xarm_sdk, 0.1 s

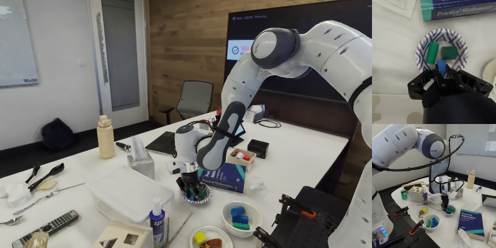R 556 -32 27, -3 -15 -99, -97 -22 7, 29. Camera 80 551 645, 63 -70 -34, -73 -68 3
arm.set_servo_cartesian([556.3, -31.7, 26.9, 176.2, -8.3, -76.5])
arm.set_gripper_position(281)

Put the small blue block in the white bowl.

arm.set_servo_cartesian([546.8, -31.4, 60.2, 175.1, -7.8, -76.4])
arm.set_gripper_position(4)
